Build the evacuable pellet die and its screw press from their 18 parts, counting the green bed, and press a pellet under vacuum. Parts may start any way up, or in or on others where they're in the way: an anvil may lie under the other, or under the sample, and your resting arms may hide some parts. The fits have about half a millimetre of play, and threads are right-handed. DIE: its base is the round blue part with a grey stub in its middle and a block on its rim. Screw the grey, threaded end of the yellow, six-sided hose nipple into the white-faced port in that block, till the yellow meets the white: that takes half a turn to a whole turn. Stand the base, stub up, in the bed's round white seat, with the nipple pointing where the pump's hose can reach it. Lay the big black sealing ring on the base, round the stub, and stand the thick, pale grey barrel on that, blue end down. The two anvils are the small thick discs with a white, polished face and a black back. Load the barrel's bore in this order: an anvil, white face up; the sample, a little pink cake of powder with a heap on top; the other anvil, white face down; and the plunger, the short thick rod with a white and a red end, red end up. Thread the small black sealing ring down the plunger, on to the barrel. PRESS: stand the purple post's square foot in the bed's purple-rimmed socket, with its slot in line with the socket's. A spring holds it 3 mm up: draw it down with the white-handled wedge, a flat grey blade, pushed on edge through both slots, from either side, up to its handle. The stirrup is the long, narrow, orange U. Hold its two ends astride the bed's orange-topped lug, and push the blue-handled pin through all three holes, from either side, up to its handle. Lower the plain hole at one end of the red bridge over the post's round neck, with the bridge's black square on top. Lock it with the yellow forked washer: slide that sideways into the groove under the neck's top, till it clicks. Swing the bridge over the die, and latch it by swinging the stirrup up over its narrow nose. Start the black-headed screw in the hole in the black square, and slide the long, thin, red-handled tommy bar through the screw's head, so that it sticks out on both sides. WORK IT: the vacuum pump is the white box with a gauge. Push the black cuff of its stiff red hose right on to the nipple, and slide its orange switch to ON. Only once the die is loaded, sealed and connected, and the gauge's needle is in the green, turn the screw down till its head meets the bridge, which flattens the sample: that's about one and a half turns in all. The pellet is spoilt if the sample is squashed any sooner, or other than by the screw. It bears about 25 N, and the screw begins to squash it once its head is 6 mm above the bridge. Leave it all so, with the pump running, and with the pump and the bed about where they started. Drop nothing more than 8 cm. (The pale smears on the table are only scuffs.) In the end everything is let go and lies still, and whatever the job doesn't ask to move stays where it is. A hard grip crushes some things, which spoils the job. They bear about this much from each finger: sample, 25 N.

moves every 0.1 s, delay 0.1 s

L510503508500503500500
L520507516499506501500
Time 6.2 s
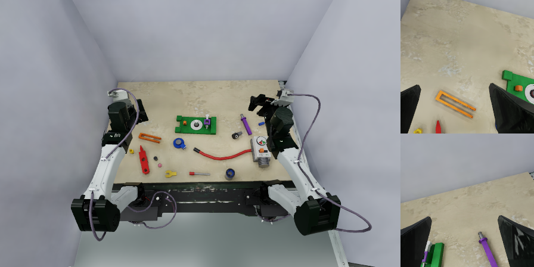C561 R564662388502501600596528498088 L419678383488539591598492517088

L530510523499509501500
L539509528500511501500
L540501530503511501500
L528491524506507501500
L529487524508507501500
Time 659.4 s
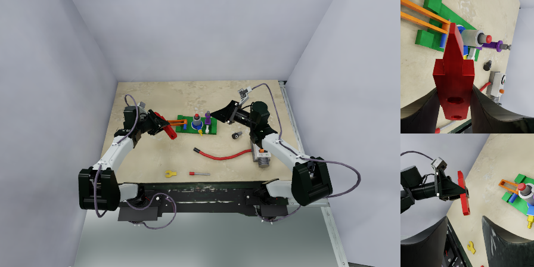C561 R508671373415503552533579551044 L455698378553552567561422513036

R476493475494489515500 L534444494520514482490
R477492473493488516500 L534441491520515481490
R480492474494489514500 L531445489519515483490
R480494471493488514500 L531443483520516483490
R481494469492487514500 L530441479520517483490
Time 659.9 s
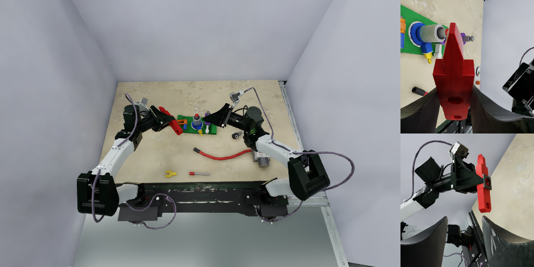C561 R499668365408492538513587548044 L464685377567533567547412498036

R484494471493489513500 L527446478519516484490
R485495469493488512500 L527445474519518485490
R488495469493488512500 L524448473519518486490
R492496474494491510500 L520456475517515488490
R491497478494492508500 L517459474516514489490
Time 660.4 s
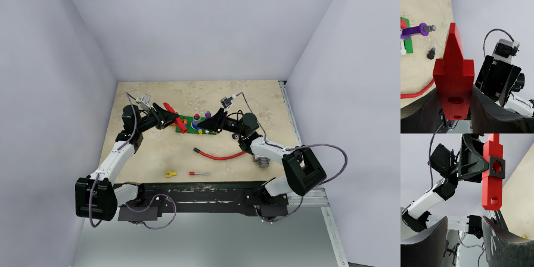C561 R492666355404482524494590542044 L471673371579515560531407483036

R491496482494494507500 L515463475515513491490
R491497485495495506500 L513467477514512492490
R490499491496497504500 L512469478514511493490
R491498496497499503500 L510472479513510494490
R492497499498501503500 L509475480513509495490
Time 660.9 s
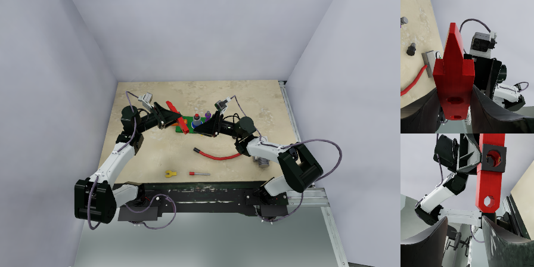C561 R488665350404480517487592538044 L474666368584506554522406476036

R491494501499502503500 L508476480512509496490
R491492503500503503500 L507477480512508496490
R493491505500504503500 L506480482511507496490
R494493506499504503500 L506480483512507496490
R494495507499505503500 L506481483511507496490
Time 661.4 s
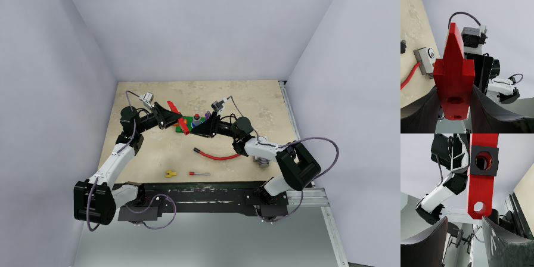C561 R486664349404479516486592538044 L475663365587502550518406472036

R493497507499504502500 L506482484511506497490
R494496506499504502500 L506483484511506497490
R496495505499504502500 L505484485510505497490
R497496504499504502500 L504485487510505498490
R497497504499504502500 L504486488510504498490
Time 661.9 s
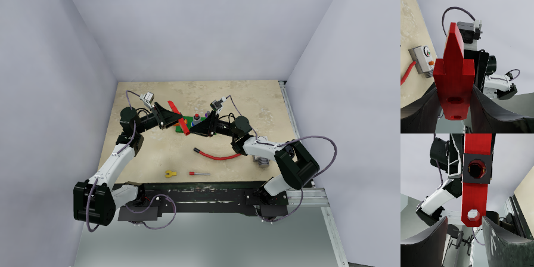C561 R484664350404478516486592537044 L476662364588500548516406471036

R498497504499504502500 L504486488510504498490
R498497504499504502500 L503487489510504498490
R498497504499504502500 L503487489510504498490
R498497504499504502500 L503487489510504498490
R498498503499503502500 L503487489509503498490
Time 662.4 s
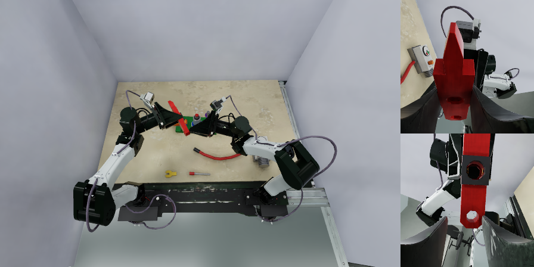C561 R484664350404478517486592537044 L476662363588500547516406470036

R498497503499503502500 L503488489509503498490
R498498503499503502500 L503488490509503498490
R498497503499503502500 L503488490509503499490
R498497503499503502500 L503488490509503499490
R498497503499503502500 L503488490509503499490
R498497503499503502500 L503488490509503498490
R498497503499503502500 L503488490509503498490
R499497503499503502500 L503489491509503499490
R499497502 L502490492508503499490
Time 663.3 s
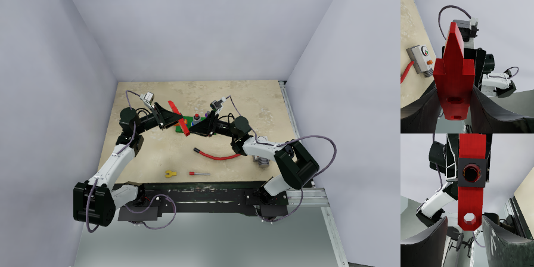C561 R484664351404478519486592537044 L476661363588499547515406468036

R500498501 L502491493507502499490
R500498500 L502491493507502499490
R501498500 L502491493507502499490
L502491493507502499490
R501498500 L502491493507502499490
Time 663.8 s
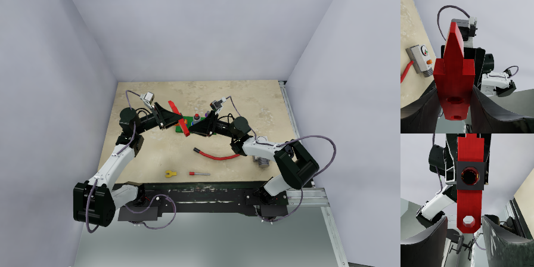C561 R484664351405478520486592536044 L476661362589498546515407468036

R501498500 L502491493507502499490
R501498500 L502491493507502499490
R501498500 L502492494506502499490
L501495496505501499490
hold
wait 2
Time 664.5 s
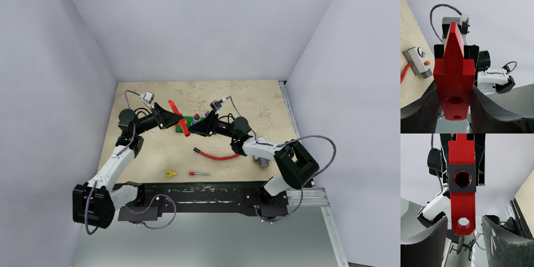C561 R484663351405477520485592537044 L477658361589495545513408462036

hold
hold
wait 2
R496500502
R492498503500502500500
R491498503
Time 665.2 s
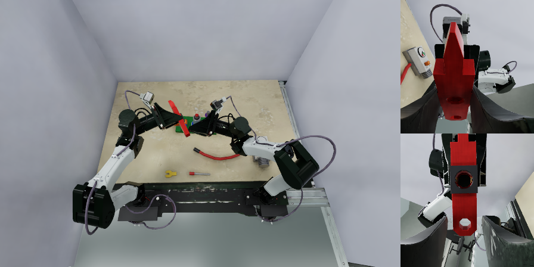C561 R483663351405477520485592536044 L477658360589494545513409462036

R490496503
R491496504
R493498505501502499500
R493499505
R493500504500502499500
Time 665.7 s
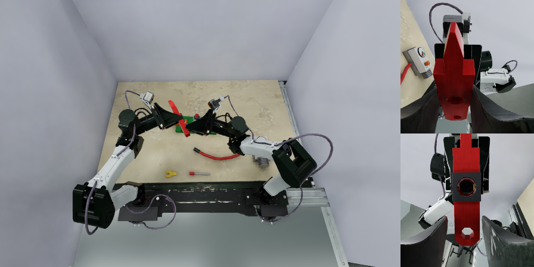C561 R481661352406475521484592537044 L477658360589494545513409462036

R492500504
R492501503
R493501503501502498500
R494501503
R495501503
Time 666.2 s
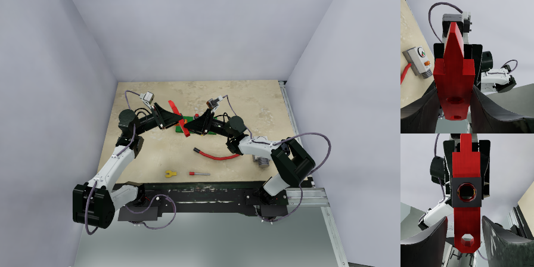C561 R479661352406475523484592537044 L477658360589494545513409462036

R497502502
R497502502
R498503502
R498503501
R497502501
R498503501
R498502501
R498502501
R497502501
R498502501
R498502501
R498502501
R498502501
R498502501
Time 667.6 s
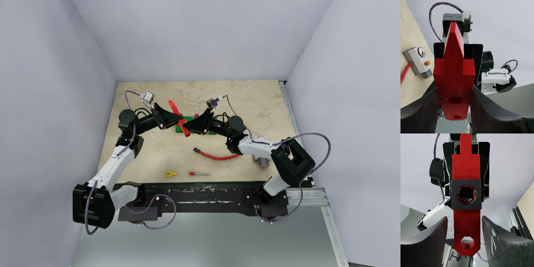C561 R478661353406475524485592537044 L477658360589494545513409462036

R498502501
R498502500
hold
hold
hold
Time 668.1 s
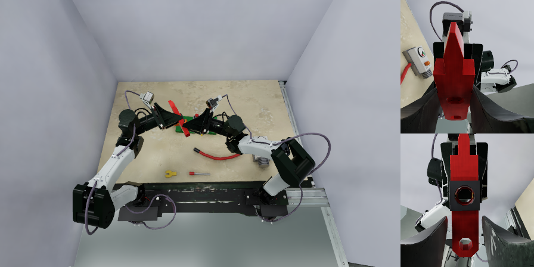C561 R478661353406476524486592538044 L477658360589494545513409462036

hold
R498500500
R496500501
R496499501
R496499501
R498500501
hold
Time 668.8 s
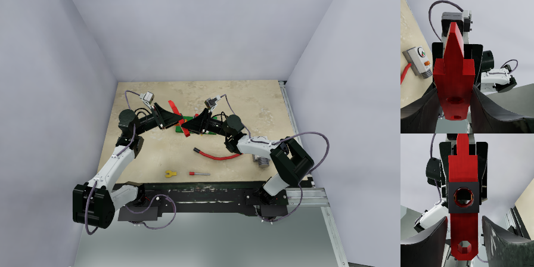C561 R476661353406476523486592538044 L477658360589494545513409462036

hold
hold
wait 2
R500499501500501500477
R500499500500501500477
R500499500500501500482
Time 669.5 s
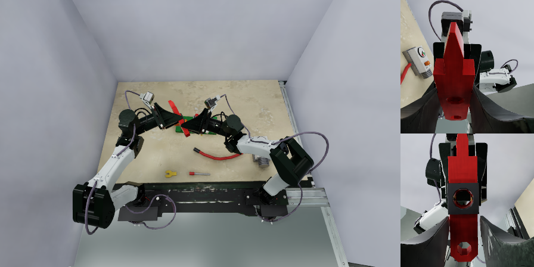C561 R476661353406476524486592538034 L477658361589494545513409462036

R500500500500501500487
R500499500500501500487
R500499500500501500487
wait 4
L500500500500500500514
L500500500500500500512
L500499500500500500510
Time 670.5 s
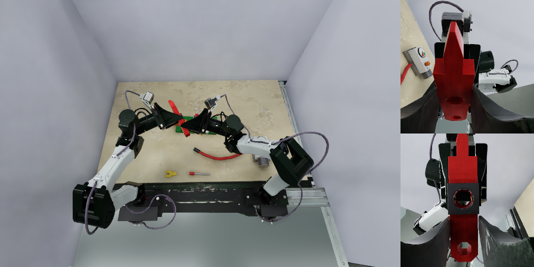C561 R476662354406478525488592537034 L477658361589494545513409462047

R502495499
R502495498
R502495498
R502495499
R502495499
R502495499
R502495499
R502495498
R502495498
R502496499
R502496499
R502495498
R502495498 L488500496500500501500
R502496498 L476501491500501502500
R502495498 L464502484500502503500
R502495499 L458503477500502503500
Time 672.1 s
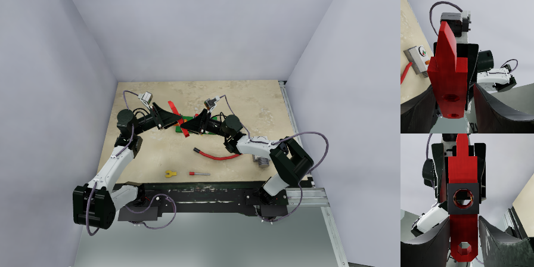C561 R476662354406478525488592537034 L472658360589495546515409462047

R503495499 L470506476500504503500
R503495499 L475513487501499506500
R503494499 L477520501501494510500
R503493499502499502490 L476526514503487514500
R503493499502499503490 L475526522505483517500
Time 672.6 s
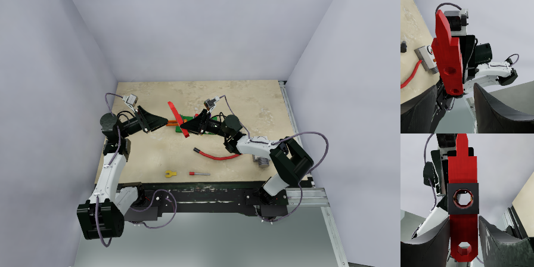C561 R475663354405479525489593536034 L460659357586499551523412459047

R503493499502499503490 L476523523508483520500
R503492499502499503490 L474522524509482523500
R503492499502499503490 L471525522508482526500
R503492499502499503490 L468527520506482527500
R499497509506502498490 L466529515504483529500
